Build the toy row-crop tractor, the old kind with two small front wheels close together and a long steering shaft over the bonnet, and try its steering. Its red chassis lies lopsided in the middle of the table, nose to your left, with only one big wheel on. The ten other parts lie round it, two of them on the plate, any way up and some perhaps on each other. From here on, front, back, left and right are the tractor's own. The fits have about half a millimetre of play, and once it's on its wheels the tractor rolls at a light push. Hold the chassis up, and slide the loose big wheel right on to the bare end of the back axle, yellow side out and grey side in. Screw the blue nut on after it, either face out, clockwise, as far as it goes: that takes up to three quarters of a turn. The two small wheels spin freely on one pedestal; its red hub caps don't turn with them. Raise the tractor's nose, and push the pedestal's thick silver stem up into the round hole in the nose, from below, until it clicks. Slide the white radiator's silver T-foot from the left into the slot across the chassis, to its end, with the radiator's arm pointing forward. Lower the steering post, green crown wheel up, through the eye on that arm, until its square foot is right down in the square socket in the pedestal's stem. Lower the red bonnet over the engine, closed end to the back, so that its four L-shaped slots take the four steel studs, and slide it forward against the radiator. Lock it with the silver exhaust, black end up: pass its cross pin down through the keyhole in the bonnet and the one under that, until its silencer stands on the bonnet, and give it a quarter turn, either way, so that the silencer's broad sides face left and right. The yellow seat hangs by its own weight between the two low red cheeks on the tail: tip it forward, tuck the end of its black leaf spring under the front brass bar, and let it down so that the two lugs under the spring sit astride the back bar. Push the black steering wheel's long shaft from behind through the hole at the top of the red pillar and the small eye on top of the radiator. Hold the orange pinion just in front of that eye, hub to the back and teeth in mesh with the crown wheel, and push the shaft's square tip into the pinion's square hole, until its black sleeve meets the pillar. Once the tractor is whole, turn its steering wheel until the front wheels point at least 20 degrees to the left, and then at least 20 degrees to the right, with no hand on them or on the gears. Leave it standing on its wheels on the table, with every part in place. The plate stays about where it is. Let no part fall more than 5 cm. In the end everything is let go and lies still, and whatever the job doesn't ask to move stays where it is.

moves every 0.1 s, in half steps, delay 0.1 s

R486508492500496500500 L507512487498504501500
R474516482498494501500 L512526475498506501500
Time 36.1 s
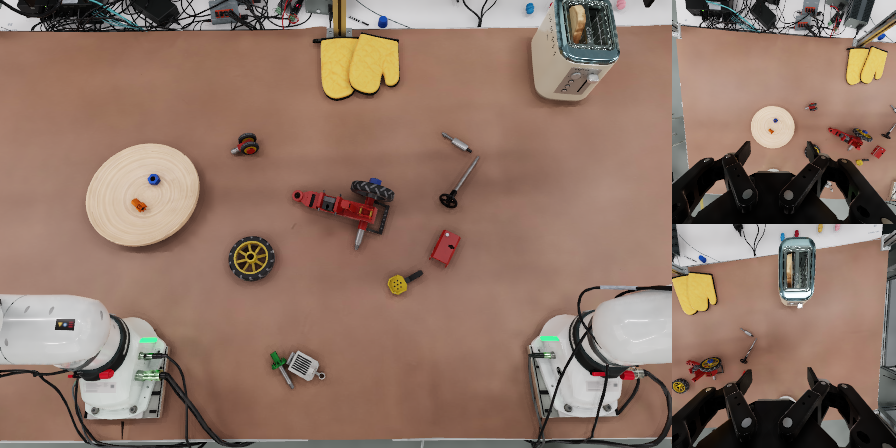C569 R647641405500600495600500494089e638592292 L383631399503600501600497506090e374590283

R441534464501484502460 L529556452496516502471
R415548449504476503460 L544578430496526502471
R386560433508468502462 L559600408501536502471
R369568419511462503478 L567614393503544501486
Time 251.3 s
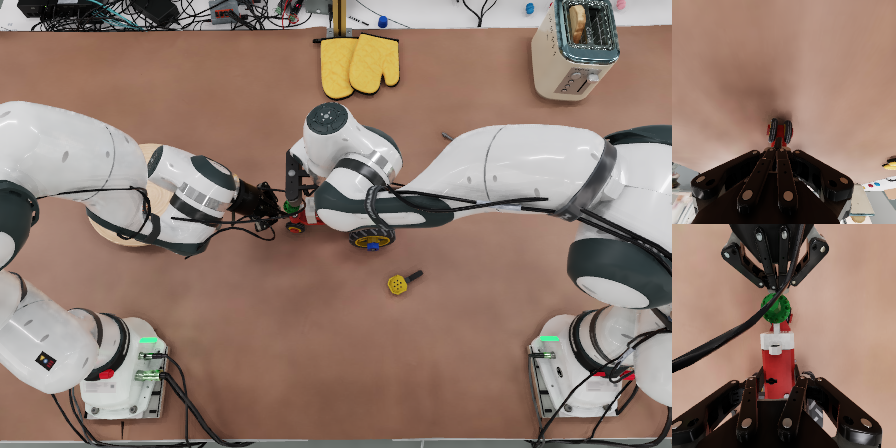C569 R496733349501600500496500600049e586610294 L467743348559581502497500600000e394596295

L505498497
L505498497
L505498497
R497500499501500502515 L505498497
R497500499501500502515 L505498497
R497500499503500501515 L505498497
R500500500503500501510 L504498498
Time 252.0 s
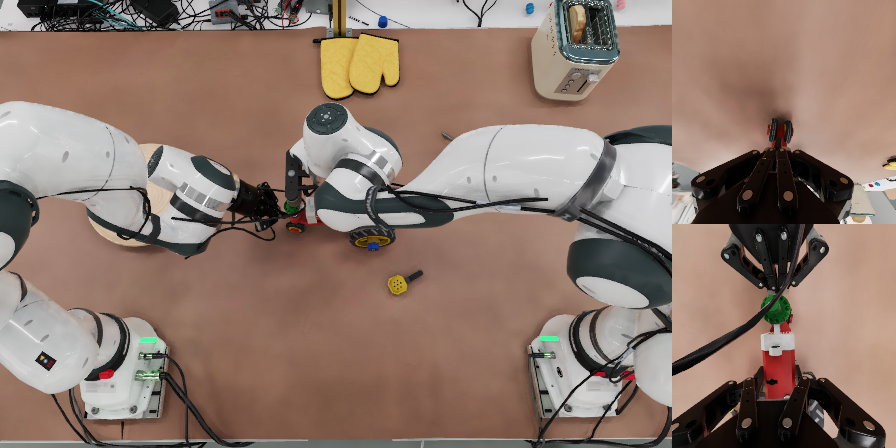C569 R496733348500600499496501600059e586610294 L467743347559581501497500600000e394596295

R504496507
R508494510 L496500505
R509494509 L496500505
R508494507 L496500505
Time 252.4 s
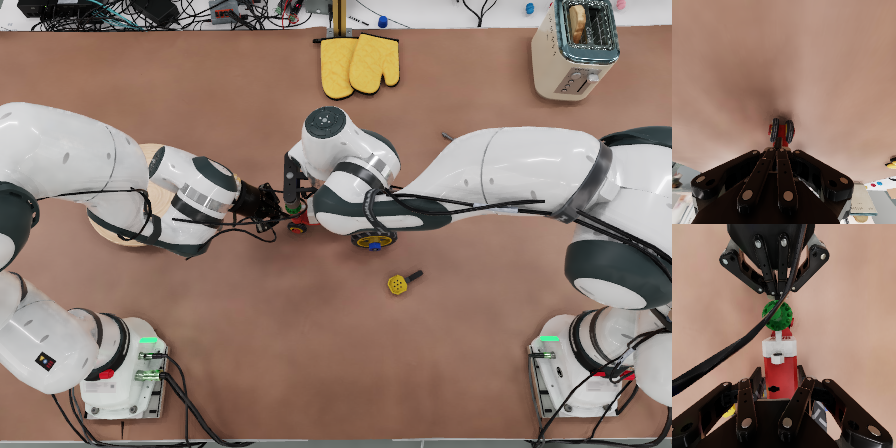C569 R495734348500600500496500600063e586611294 L468743347559581501498500600000e395596295

R510494506 L496500505
R510494506 L496500505
R509494504 L496500505
R507494501 L496500505
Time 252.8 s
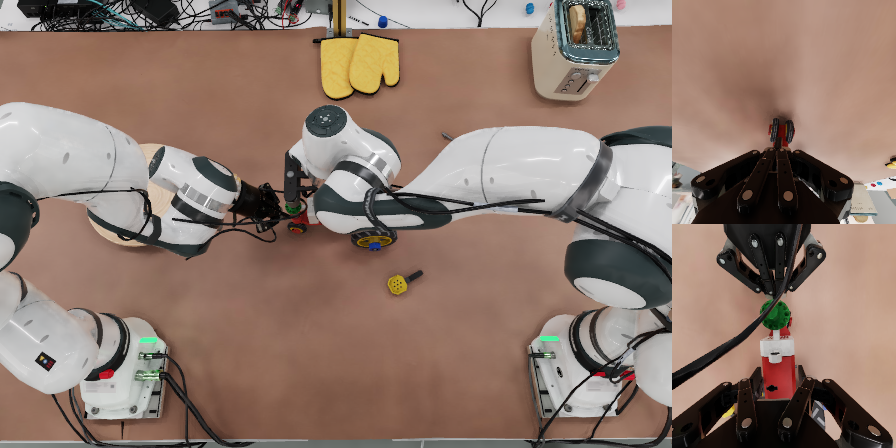C569 R495734348500600500497500600063e586611294 L468743347559581501498500600000e395596295

R506494499 L496500505
R506494499 L497500504
R505494497
R505496497
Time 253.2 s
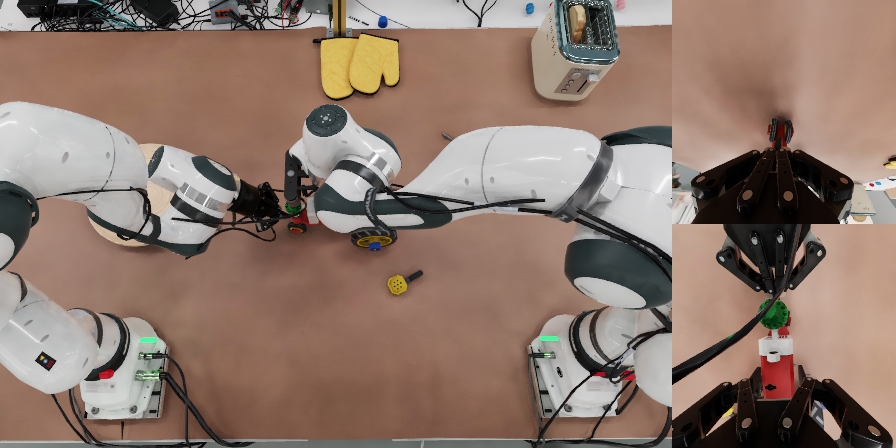C569 R495733349500600501497499600063e586610294 L468743347559581501498500600000e394596295

R505498497
R505500497
R505500497
hold
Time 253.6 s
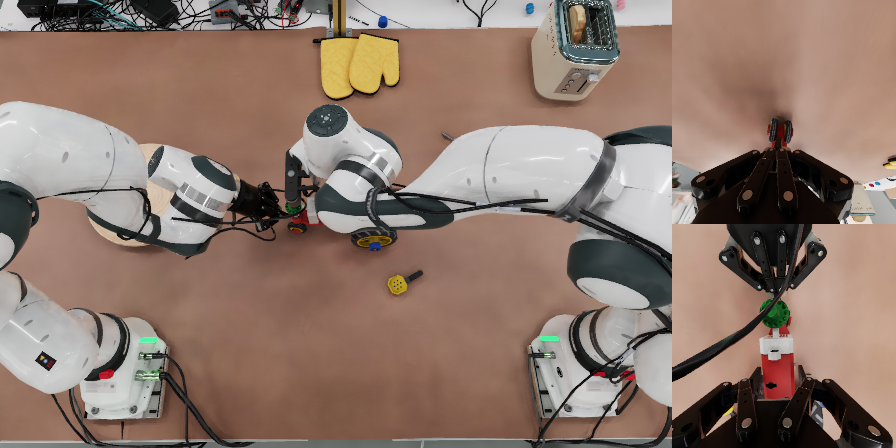C569 R496733349500600501496499600063e586610294 L467743347559581501497500600000e394596295

hold
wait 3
R496492502 L496500500501498502500
R495484503 L491498500
R494462510501502502500 L478484501
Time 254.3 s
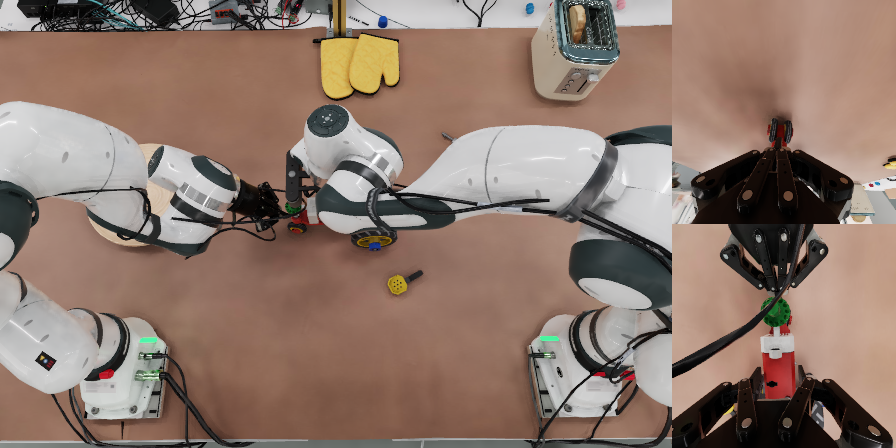C569 R496733348500600501496499600063e587610294 L467743347559581502497500600000e394596295

R493444515501506502500 L462472501
R507438533498524496524 L449458498
R516438546495542491524 L442448493
R535462568495574487522 L449452487
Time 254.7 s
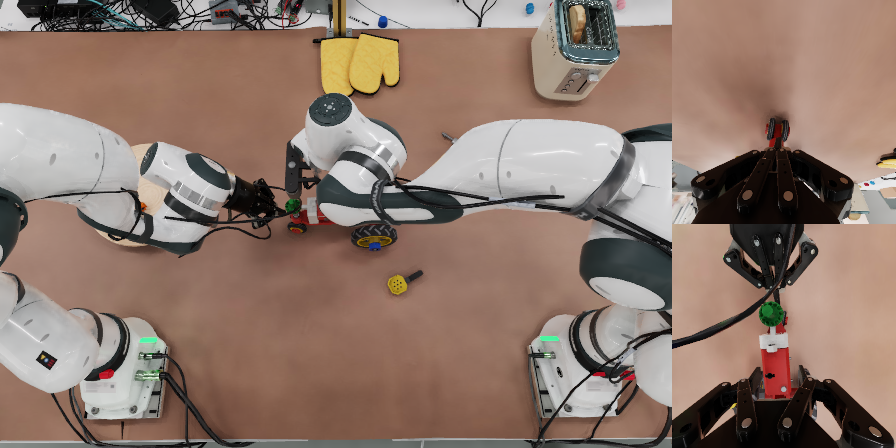C569 R497726351500600501501499600071e589608293 L464740349558581503495500600000e392594292

R546486580493596483510 L460460481
R560510586494614485500 L473476480
R565524585496624489500 L483490482
R569534585499630494500 L488498486
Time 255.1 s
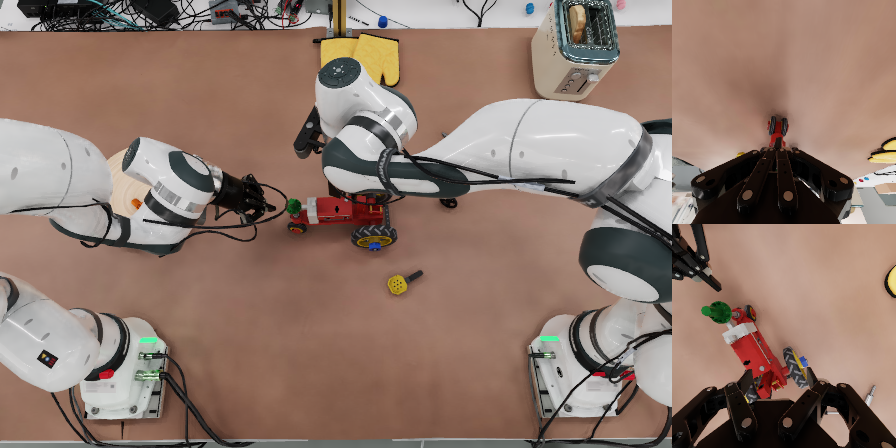C569 R508721363507600499547498588087e590607295 L460734348558581504494499600000e387591285

R575538582501632497500 L492502489
R584542575504632503500 L492502490
R589542572508632507500 L492502490
R593542566509630513500 L492500493
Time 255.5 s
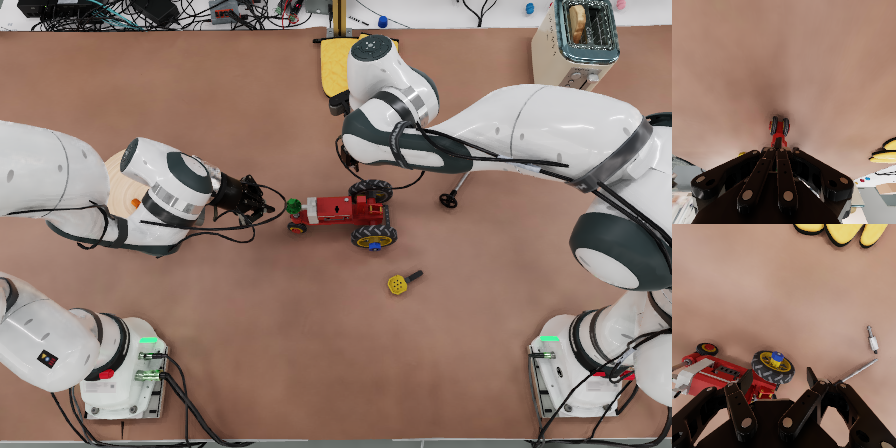C569 R523725376508600497591494540087e591608298 L459734348558581504495499600000e386591284

R598536558511630517500e541476507 L495500496
R602530549511628524500e549470503 L496498497
R603526542509626529500 L499496498
R602522537508622535500
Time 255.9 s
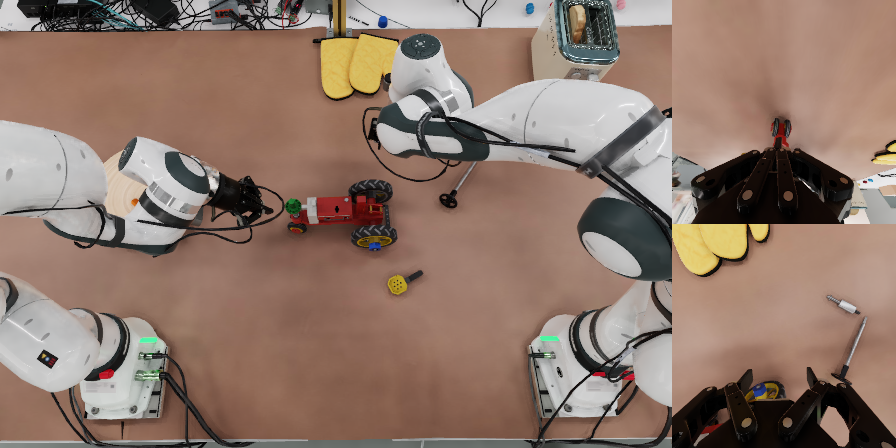C569 R539732388501600502597499475087e595606299 L458735347559581502496500600000e386591284

R602520537505618538500
R597518536504612541500
R591516537503608544500
R583512535503598544500
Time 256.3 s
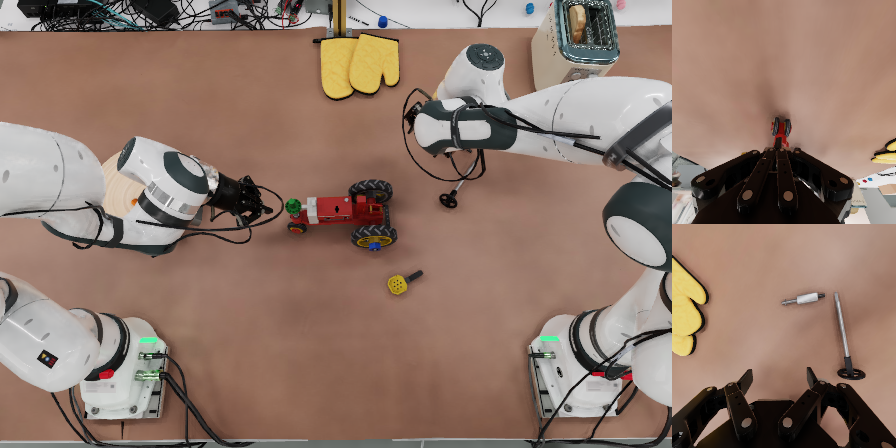C569 R556736395487599510565517426087e601602300 L458734347559581502496500600000e386591284

R573510533501590543500
R564506529501578543500
R560502526500568541500
R562502525501562540500
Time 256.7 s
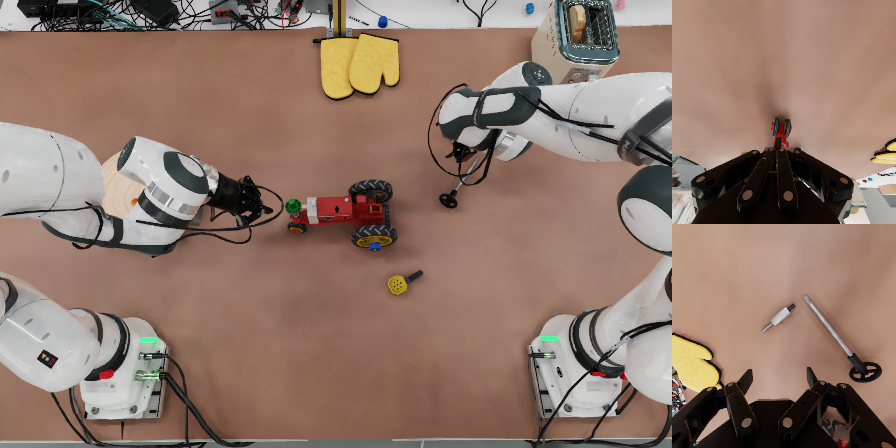C569 R570740400474594520521526406087e606602302 L458734347559581502496500600000e386591284

R563502523499560539500
R570506519498558542500
R576510513497560545500
R580518504496560555500
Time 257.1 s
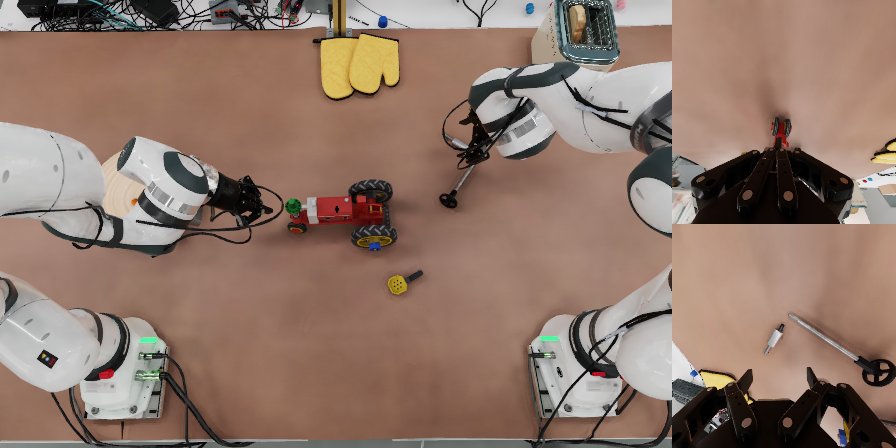C569 R582743402464589530485526405087e610601306 L458734347559581502496500600000e386591284

R584522500492562561500
R570516503494558565500
R556508506497552565500
R526498513502538554500
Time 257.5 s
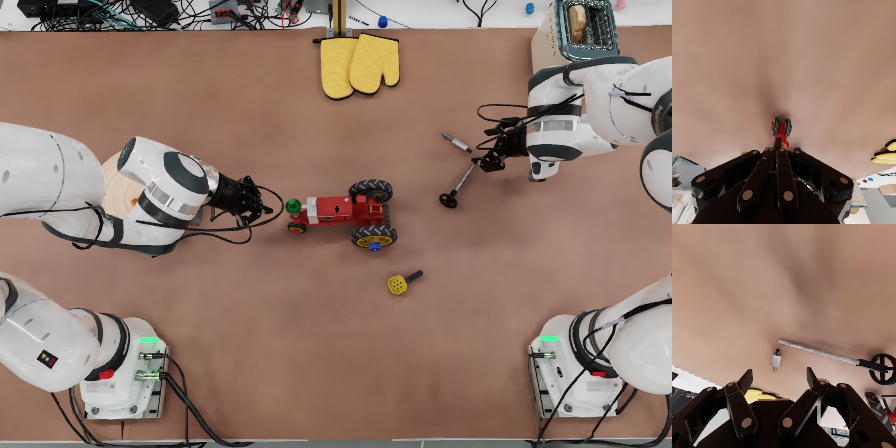C569 R595747400450578539451512414087e616601310 L458734347559581502496500600000e386591284

R506492519502528542500
R495492523504516523500
R489496526503510514500
R491498525502508508500
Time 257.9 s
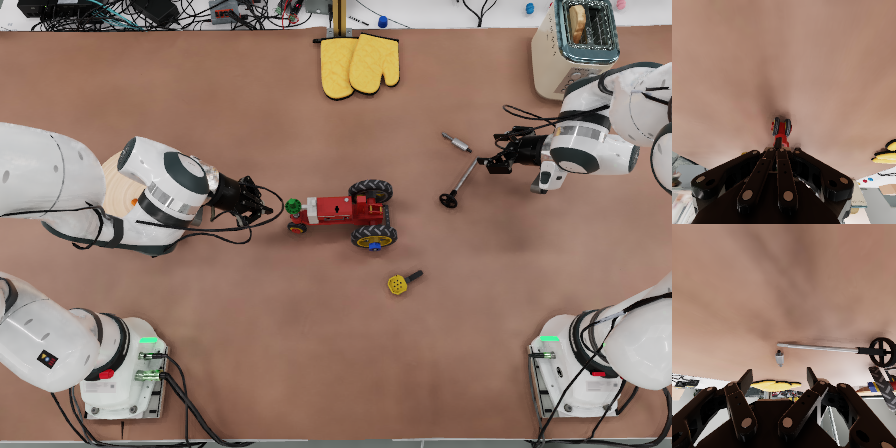C569 R598747399441567545440501420087e620601312 L458734347559581502496500600000e386591284

R493500524503508505500e505508513
R495500523503508505500e505508513
R497500524503508505500
R502500524504504503500
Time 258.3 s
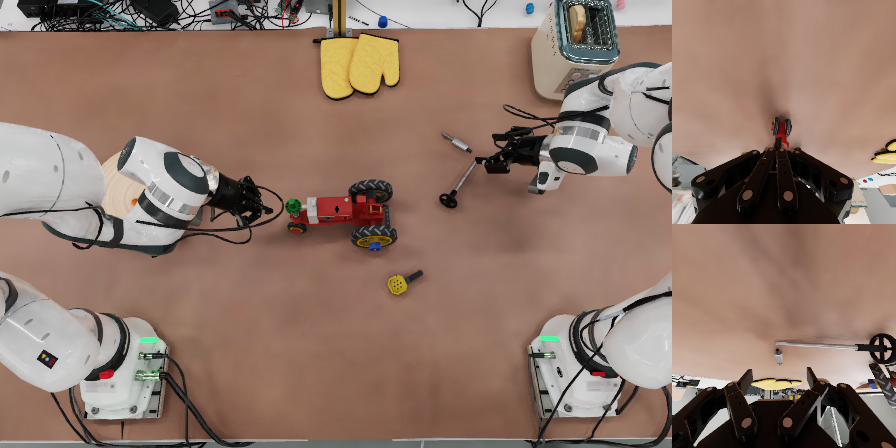C569 R597747399441566546439499421087e621602312 L458734347559581502496500600000e386591284

R502500520
R499504514
R498508508
R496508502
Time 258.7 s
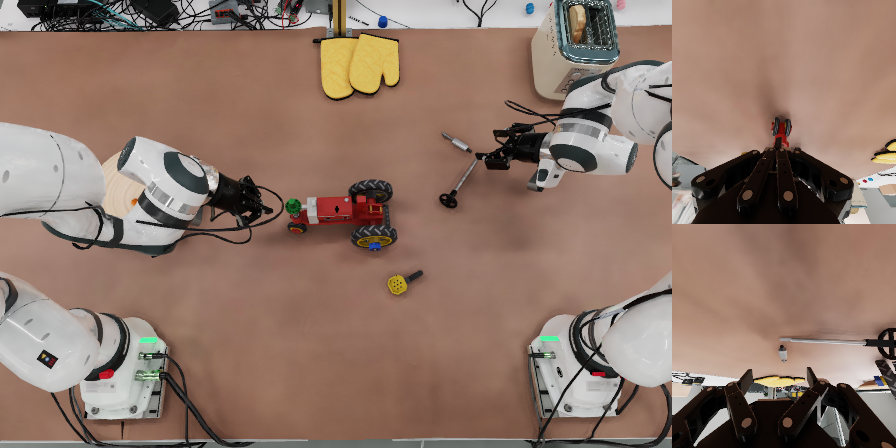C569 R597746402441565548437500422087e621602313 L458734347559581502496500600000e386591284

R500508500
hold
hold
hold
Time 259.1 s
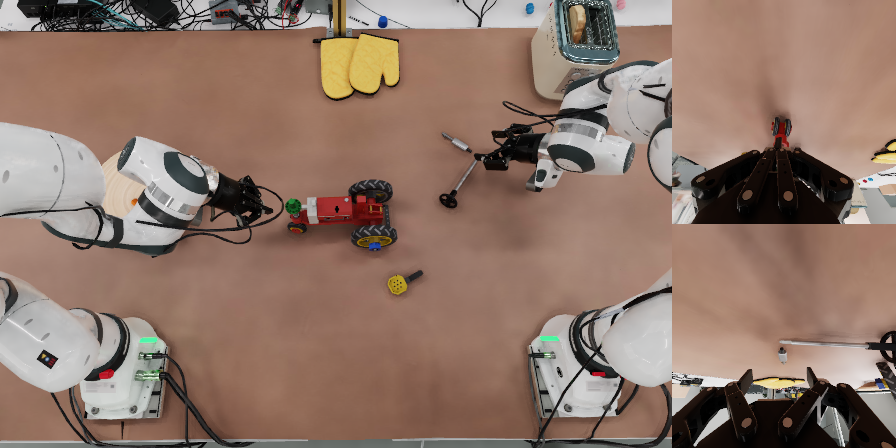C569 R597747402441565547438500422087e621603314 L458734347559581502496500600000e386591284

R500496500
R499496498
R499496498
R499496498
R499496498
R499496498
R499496498
R499496498
R499496498
R499496498
R499496498
R499496498
R495500498500500500492
R491506500500500500492
R481516506500500500493
R471528514
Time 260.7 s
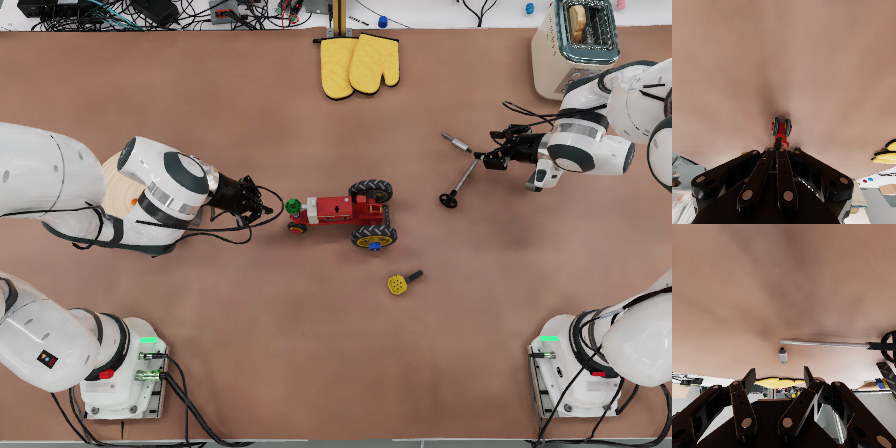C569 R596747402441565548437500422079e620603314 L458734347559581502496500600000e386591284

R462542523
R458556532
R460564535499500498500
R465568535
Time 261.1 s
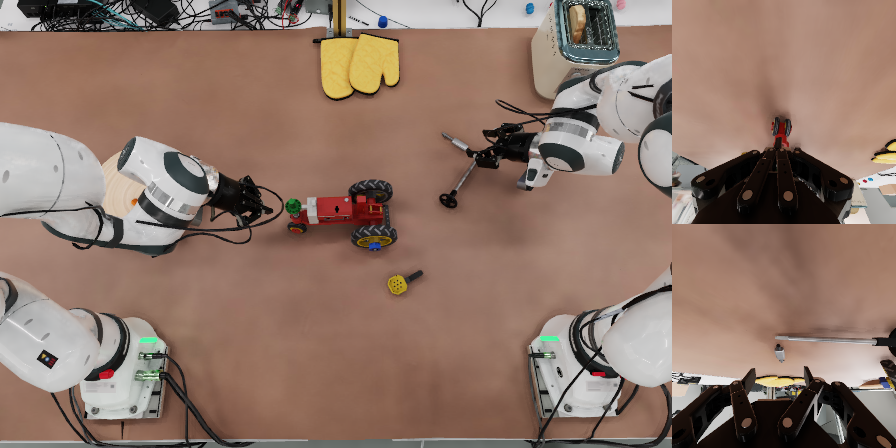C569 R591748404440563549437500422079e618605316 L458734347559581502496500600000e386591284

R474560528
R481552524
R489538517
R493528513
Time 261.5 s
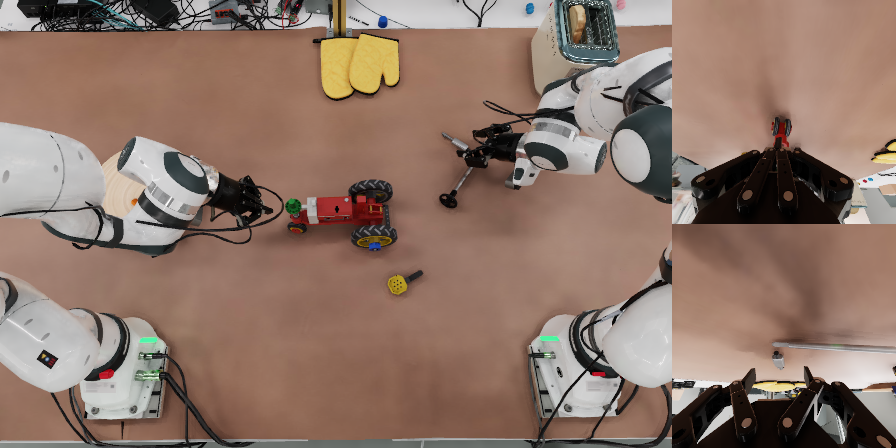C569 R587754408440564549437500422079e614609321 L458734347559581502496500600000e386591284

R496522509
R497520506
R497520504
R496522502
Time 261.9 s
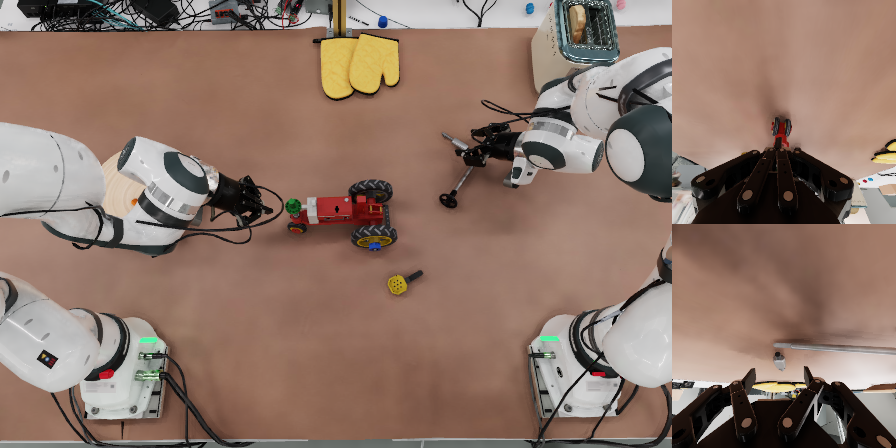C569 R587755409440563549437501422079e614611322 L458734347559581502496500600000e386591284

R498520501
R498516501
R499510503
hold
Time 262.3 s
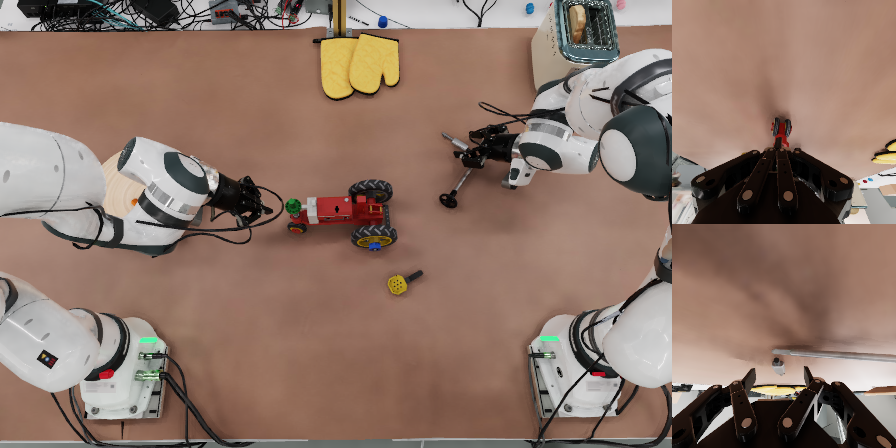C569 R586758409441564548437500422079e613612323 L458734347559581502496500600000e386591284

R501496502
R503494501
R504494498
R504494498
R504494498
R502494499
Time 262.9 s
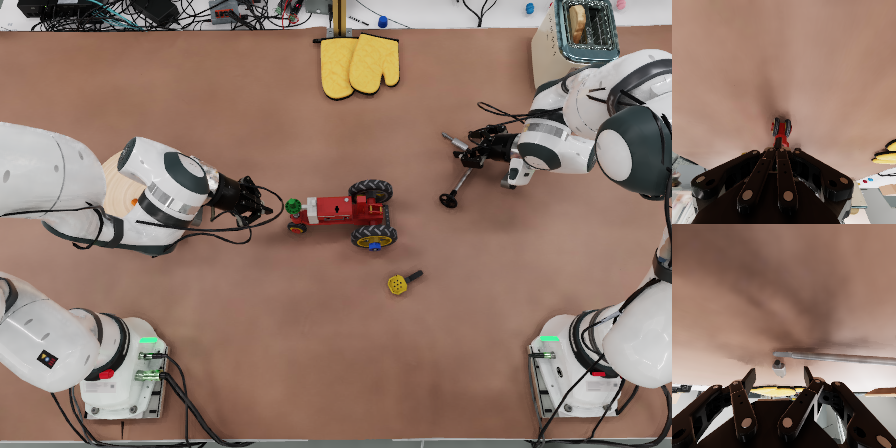C569 R586758409441565548437501422079e612613323 L458734347559581502496500600000e386591284

R501494497
R499494498
R498494496
R498494496
R498494496
R501494497
R501496497
R501496497
R500498496
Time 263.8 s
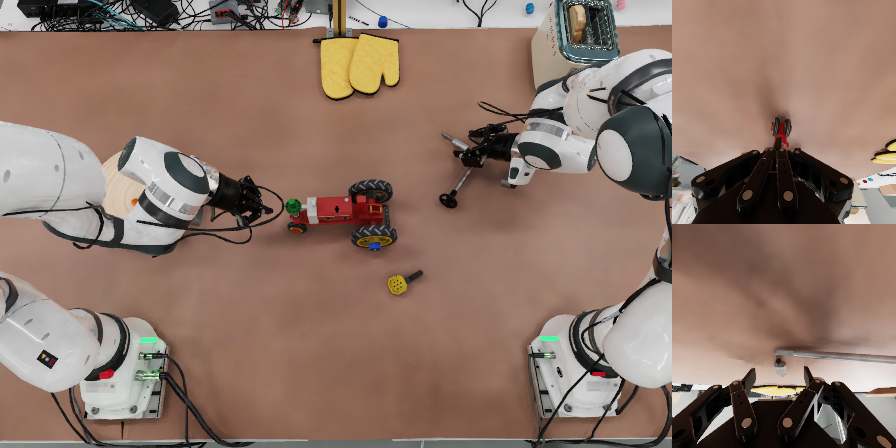C569 R586758410441564548437501422079e612612323 L458734347559581502496500600000e386591284

R500500496
R500500496
hold
hold
hold
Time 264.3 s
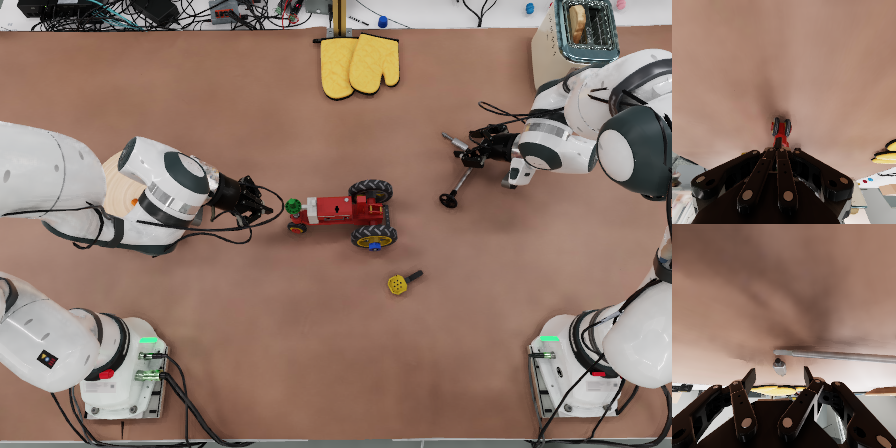C569 R586757409441564548437501422079e612612323 L458734347559581502496500600000e386591284

hold
R500500500498500501460
R500500500498500501460
R500500500500500500460
R500500500500500500460
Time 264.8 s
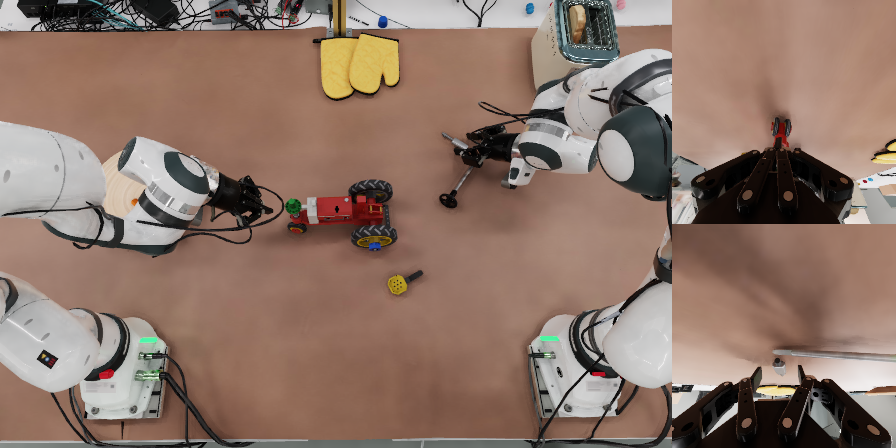C569 R586757409441564548437500423055e612612323 L458734347559581502496500600000e386591284

R500500500500500500460
R500500500500500500463
R500500500500500500478
R500500500500500500480
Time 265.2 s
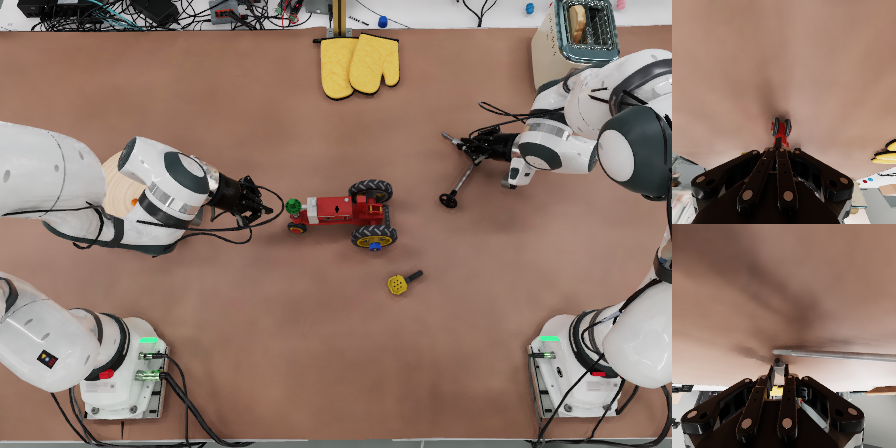C569 R586757409441564548437500423019e612612323 L458734347559581502496500600000e386591284

R500500500500500500480
R500500500500500500480
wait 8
R498492501 L501496502
R498482501 L503492501501502502500
R490450499504496500490 L504482500499504507500
R483422493506494499490 L506472499497506511500
R462388477515478490490 L509458495495510516500
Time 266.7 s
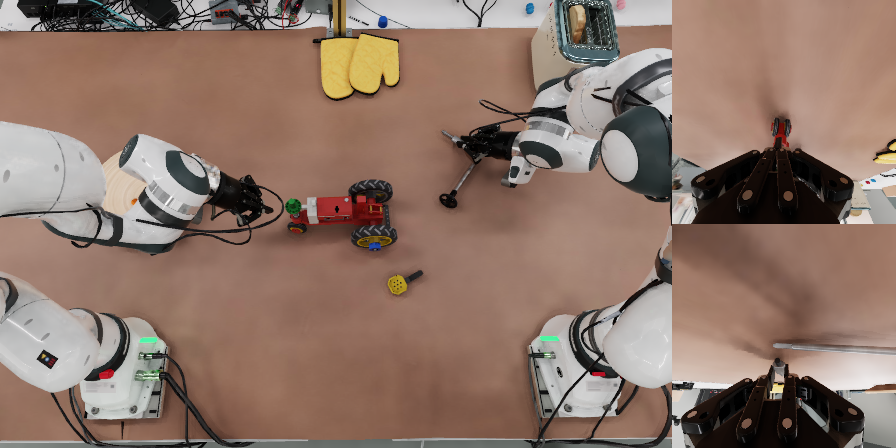C569 R586754410440563549437501422019e613610321 L459734347557582501499500600000e386591284

R446364459523464480490 L510448492496512518500
R425358438536442466490 L513436486500516521500
R414362422548426455490 L515428478500520521500
R406378412558414448490 L522420465504530523500
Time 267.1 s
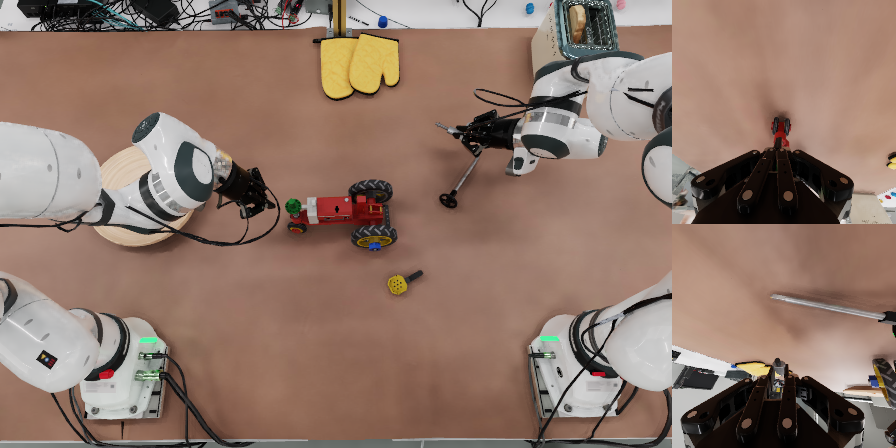C569 R577737406438564545454517413019e617601309 L460730348546589496507501600000e385591282

R404394409563406445490 L523416458507538526500
R405412410568402445490 L527416449514550529500
R406422415570400448490 L528418443518562533500
R408430418571398450490 L527426437525574534500
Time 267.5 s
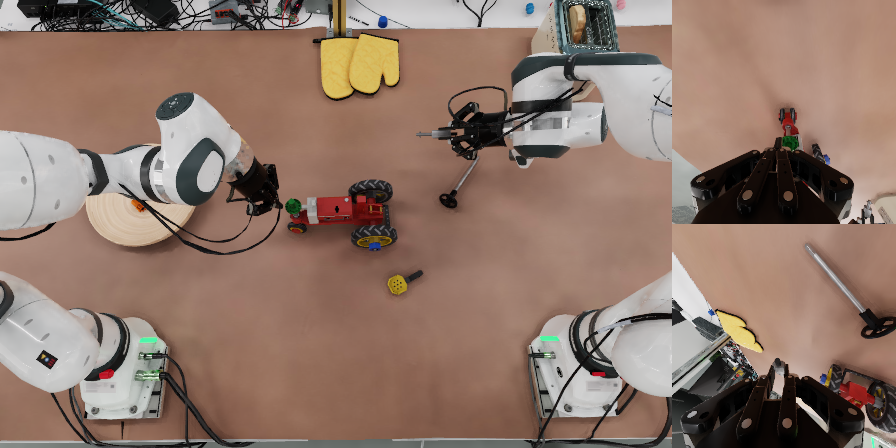C569 R561720392436568536506551414019e624593294 L467719343531595492530499595000e383590276

R408436423570396453490 L526434435528582535500
R407438426573396458490 L525446434533588535500
R403440427572396461490 L524454432536592533500
R404444429572394465490 L524466435537596530500
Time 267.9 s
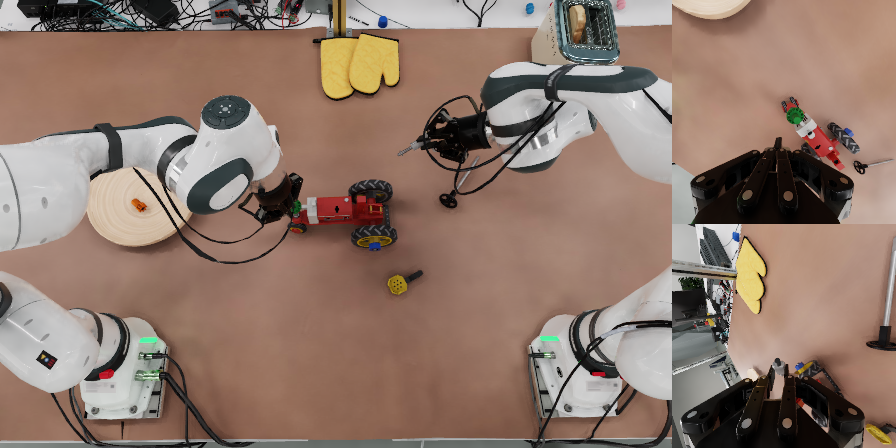C569 R546710380436572526558568455019e627591285 L474711334512599499568493573000e383589271

R403448430574394469490 L518474438539598529500
R401454431574394473490 L513486445542596527500
R399458432573392476490 L510494451545592528500
R394462435574392480490 L507504462548584522500
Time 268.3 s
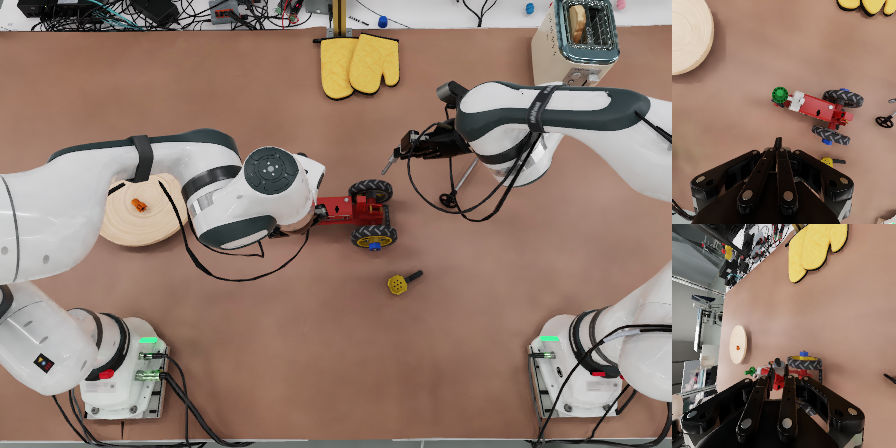C569 R532703367435575516576562519019e629590281 L481709324502599516596494529000e384589268

R388466436573390483490 L506516469551576518500
R383480436573388488490 L500526479550564512500
R382492434571388488490 L497530486547554506500
R389522442566394491490 L495532496543538499500
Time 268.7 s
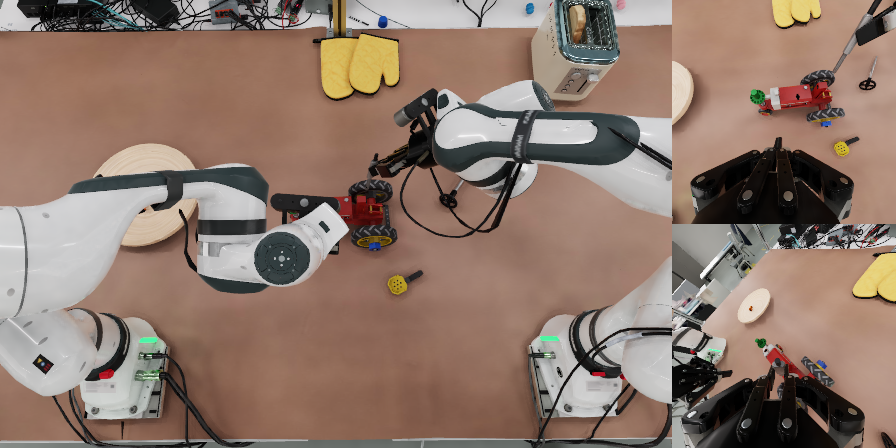C569 R517698355435576508552537577019e628590279 L486712318506592540599499487000e385590265

R394548451561400491490 L493534504538528495500
R412566473549420494490 L493530508534518491500
R427574487539438497490 L493528508526514490500
R446560505524462498490 L494522510519508492500
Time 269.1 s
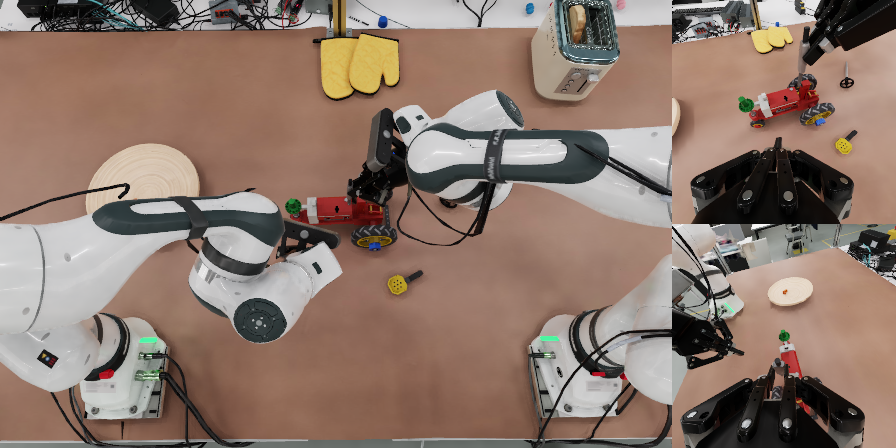C569 R506701344436577499509508599019e622591281 L488716317517581556596500470000e386590264

R457540512514480501490 L494516510512504493500e509500516
R466522516506492503490 L493510513507502496500
R467508516505496504490 L491508512
R471504514 L490508510
